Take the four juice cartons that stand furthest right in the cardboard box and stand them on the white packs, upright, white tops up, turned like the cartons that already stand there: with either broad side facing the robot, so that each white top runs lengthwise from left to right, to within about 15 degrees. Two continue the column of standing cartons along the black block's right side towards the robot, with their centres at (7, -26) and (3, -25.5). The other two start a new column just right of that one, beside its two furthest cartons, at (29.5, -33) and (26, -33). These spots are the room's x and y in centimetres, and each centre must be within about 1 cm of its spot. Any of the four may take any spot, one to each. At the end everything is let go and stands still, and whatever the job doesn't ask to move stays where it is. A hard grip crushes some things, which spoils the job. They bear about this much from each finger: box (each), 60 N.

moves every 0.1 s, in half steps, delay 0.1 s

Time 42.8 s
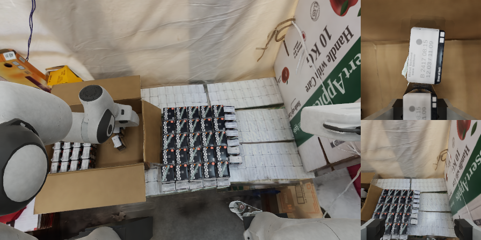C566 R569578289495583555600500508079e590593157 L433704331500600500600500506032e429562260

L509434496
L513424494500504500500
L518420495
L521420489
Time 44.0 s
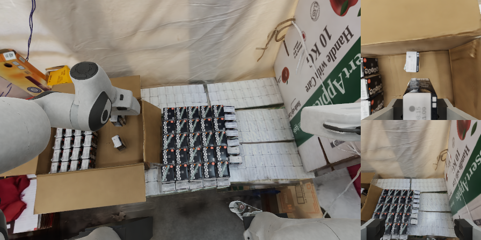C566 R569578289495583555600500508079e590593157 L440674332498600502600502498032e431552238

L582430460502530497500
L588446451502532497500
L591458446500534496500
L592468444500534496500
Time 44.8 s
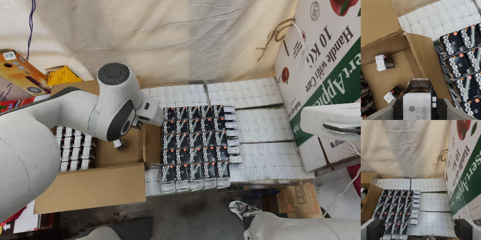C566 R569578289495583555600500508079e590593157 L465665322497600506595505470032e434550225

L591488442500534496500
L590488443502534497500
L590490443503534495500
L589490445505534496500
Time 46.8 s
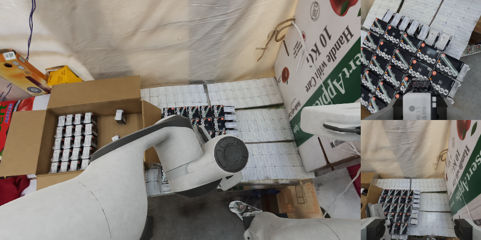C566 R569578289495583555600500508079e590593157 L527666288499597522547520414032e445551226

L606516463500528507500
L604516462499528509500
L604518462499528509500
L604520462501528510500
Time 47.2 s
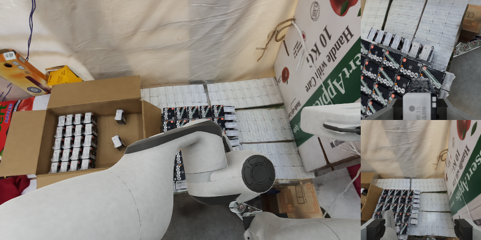C566 R569578289495583555600500508079e590593157 L540668282499597526533524409032e450554232

L604522462501528510500
L604528466501530510500
L605534469501530510500
L590552481501526510500
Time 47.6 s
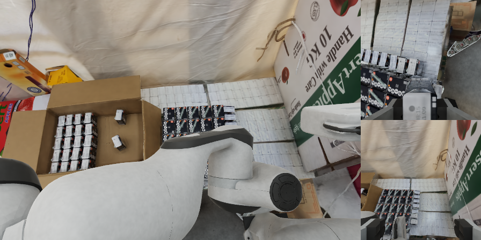C566 R569578289495583555600500508079e590593157 L553670277500596529517528406032e457558239

L575570493501522510500
L551588506499516509500
L531598515497512508500
L522574514497506505500
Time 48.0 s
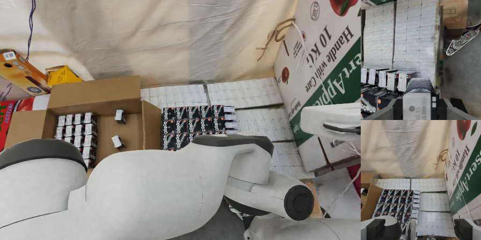C566 R569578289495583555600500508079e590593157 L560681276499595530506530405032e464564246

L516566512
L514554511
L514548509500504500500
L514536504
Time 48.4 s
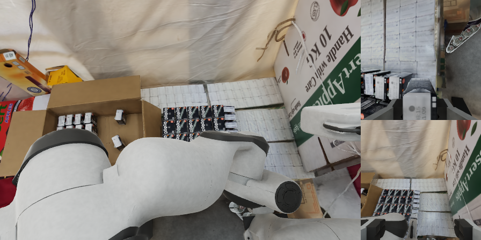C566 R569578289495583555600500508079e590593157 L559690278498596529505530405032e469569251

L514534504
L515530502
L514528504
L514526504
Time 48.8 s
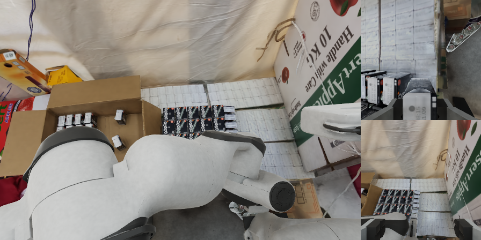C566 R569578289495583555600500508079e590593157 L558695278498595530504530405032e470570253

L514524504
L516524505
L516524505
L517522503
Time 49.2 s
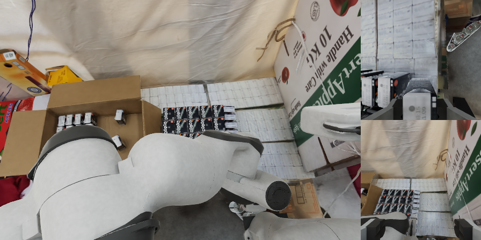C566 R569578289495583555600500508079e590593157 L557698279498596530504530405032e471572254

L518516502
L519512500
L519506500
L519504500
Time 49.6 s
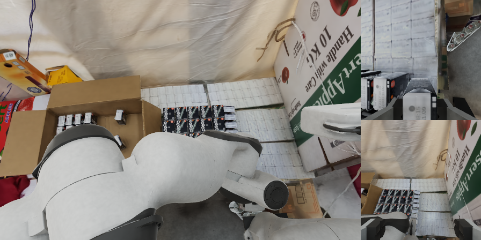C566 R569578289495583555600500508079e590593157 L557699279498596529504529404032e472573254

L518504502
L518504502
L516506501
L512506500
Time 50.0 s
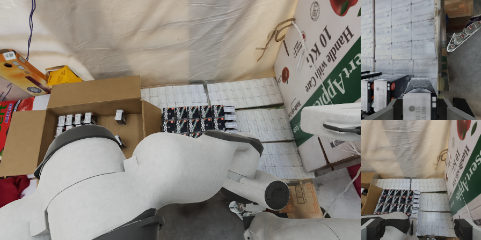C566 R569578289495583555600500508079e590593157 L558699279498596530504530405032e472573254

L506504502
hold
hold
hold
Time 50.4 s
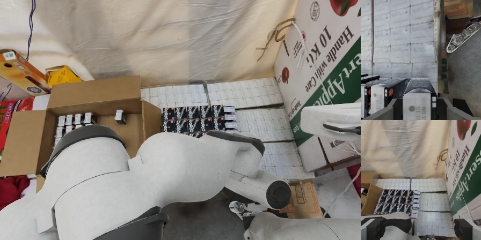C566 R569578289495583555600500508079e590593157 L559700279499596529504529404032e473574255

L497496501
L498496499
L498496499
L498496499
L498496499
L498496499
L498496499
L490502505
L485508509
L483510513
L481516512
L482520510
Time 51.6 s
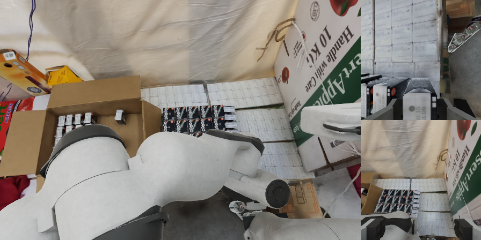C566 R569578289495583555600500508079e590593157 L559701281498595530504530405032e473574255

L483522504
L487524501
L491528499498500496500
L492526497
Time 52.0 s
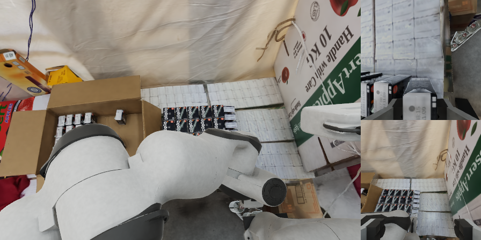C566 R569578289495583555600500508079e590593157 L557702282498595531503531405032e473575256

L493522496
L493518496
L496512495
L496510495
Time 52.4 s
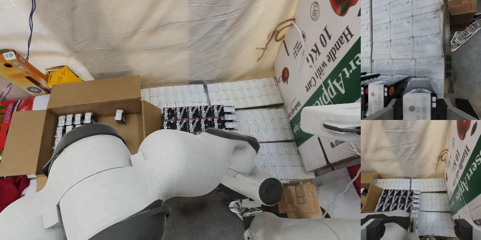C566 R569578289495583555600500508079e590593157 L557704282499595530503530405032e474576256

L495508497
L497506498
L498504499
hold
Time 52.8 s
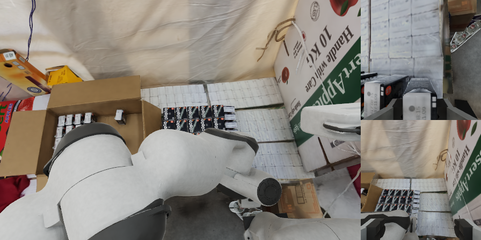C566 R569578289495583555600500508079e590593157 L557705282500595530504530405032e474576257

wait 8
L498502499500500500514
L498502499500500500508
hold
hold
L504494500
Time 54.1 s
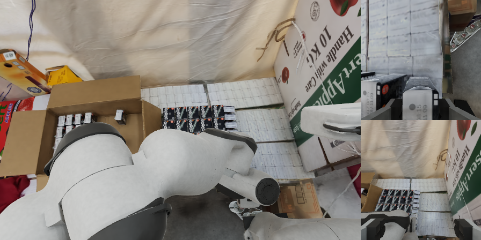C566 R569578289495583555600500508079e590593157 L556706281499596529504529404038e474576257

L504494500
L504494500
L503494502
L503484499
L504474498
L501450491500498500500
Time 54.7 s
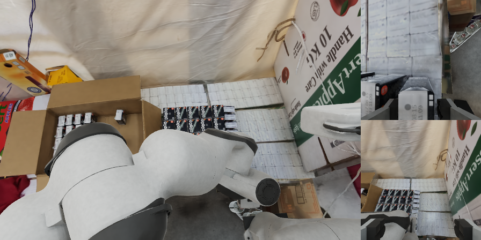C566 R569578289495583555600500508079e590593157 L556705281500596529504529404038e474575256

L496430483
L484408480498492499500
L469394478497488501500
L444394484494482501500
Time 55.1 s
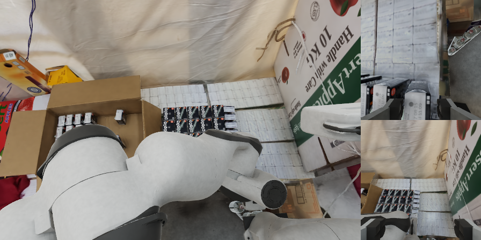C566 R569578289495583555600500508079e590593157 L559697279502595530508529405038e471571253

L424398490493476500500
L402416502489470498500
L388434509490466496500
L379452516489464495500
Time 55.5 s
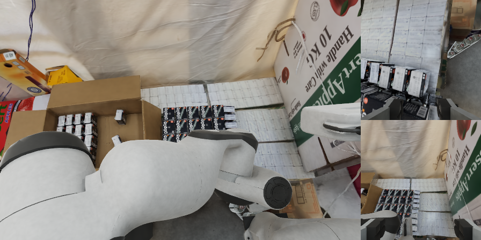C566 R569578289495583555600500508079e590593157 L552684280501596527523527406038e462563247

L379464516488462493500
L382470515486460491500
L384474515486460491500
L384474515488460493500
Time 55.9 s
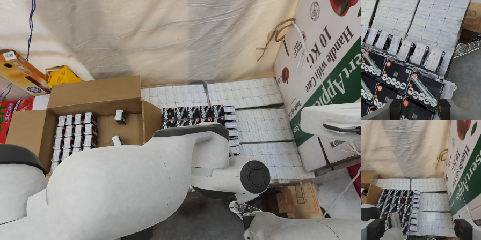C566 R569578289495583555600500508079e590593157 L537681284500598522544520412038e454557240

L386476516489462491500
L385476517491462492500
L386478520491462492500
L386480520493462493500
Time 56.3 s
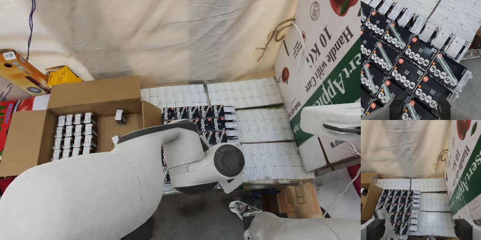C566 R569578289495583555600500508079e590593157 L524679288500599516562513423038e448554234

L386480523493462493500
L386482523493462493500
L386482523493462493500
L387482521493462493500
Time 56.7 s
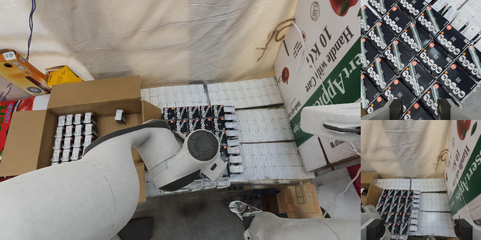C566 R569578289495583555600500508079e590593157 L510677293500599512578508437038e443551228

L389484522493462493500
L390484521492462495500
L389484518492460495500
L391486516489460495500
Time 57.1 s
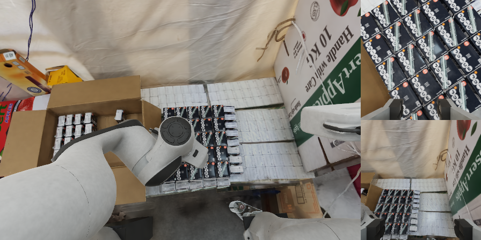C566 R569578289495583555600500508079e590593157 L496676298501600509589503455038e439550224

L391486516489460495500
L392486514489462495500
L393486515490460496500
L394486514490460496500
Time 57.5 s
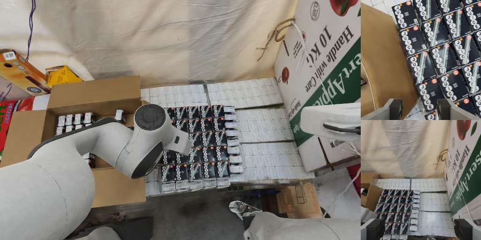C566 R569578289495583555600500508079e590593157 L481675303501600505597501475038e436550222

L398486511490458494500
L399486510490456494500
L402488509490456494500
L402490509490456496500
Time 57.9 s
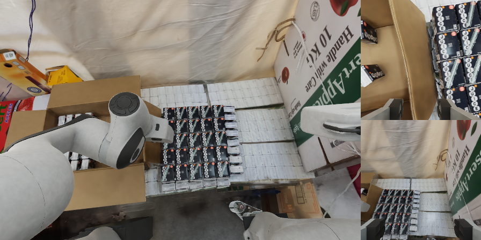C566 R569578289495583555600500508079e590593157 L466674308501600502600499495038e434550222

L405492509490454496500
L406496510490454496500
L409498513489454495500
L410504514489454495500
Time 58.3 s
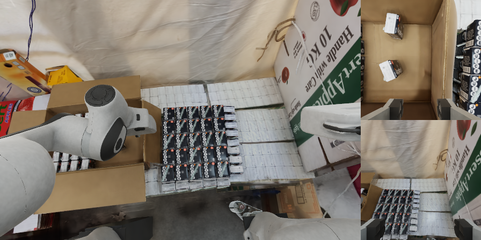C566 R569578289495583555600500508079e590593157 L452674311501600499598499518038e432550222

L413512518489454495500
L426536517488456497500
L437560514488460497500
L458580511488470497500
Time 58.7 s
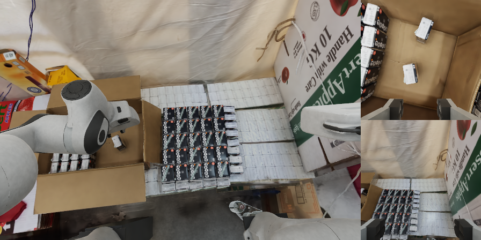C566 R569578289495583555600500508079e590593157 L439676313503600497592499539038e431550226

L472586511489478498500
L482582510492486497500
L490560508494490498500
L491548506497494498500
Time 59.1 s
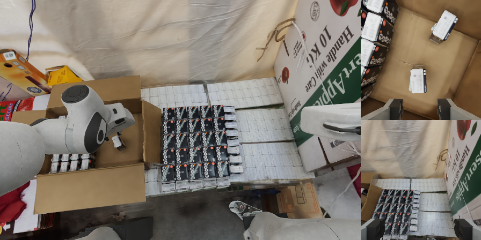C566 R569578289495583555600500508079e590593157 L436686314503600493588500547038e430551235

L491540506497494498500
L492534505
L491532504
L492532502
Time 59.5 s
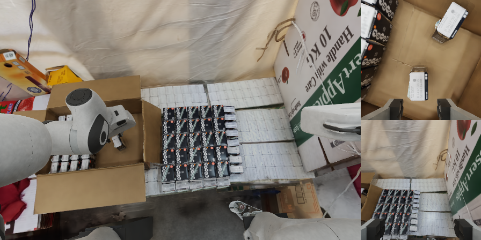C566 R569578289495583555600500508079e590593157 L435690314503600493588501548038e430553240

L492532502
L492532502
L493532503
L493526503
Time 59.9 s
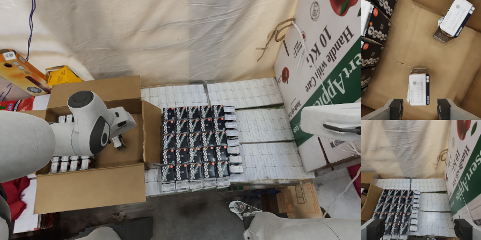C566 R569578289495583555600500508079e590593157 L435693314503600493588501548038e430554243

L493520503
L493514503
L492512505
L493510503
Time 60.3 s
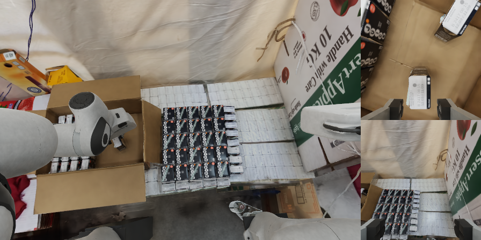C566 R569578289495583555600500508079e590593157 L435695314503600492587501549038e430554245

L496508502
L502504501
hold
L504498500
